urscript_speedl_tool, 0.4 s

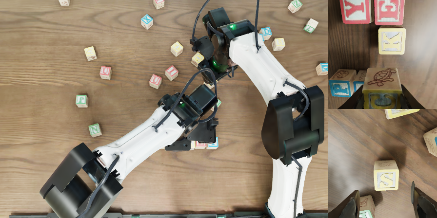R 170 831 390, -2 100 6, 81 -2 58, 49. L 61 824 199, 6 100 6, 0 6 -100, 30. Camera 900, 3 95 32, 100 -3 0

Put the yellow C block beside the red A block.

speedl(in_tool([0.000, 0.000, 0.000, 0.00, 0.00, 0.00]), a=5) # right
rq_move(128) # right
speedl(in_tool([-0.002, 0.008, 0.028, -0.04, -0.06, 0.01]), a=5) # left
rq_move(218) # left
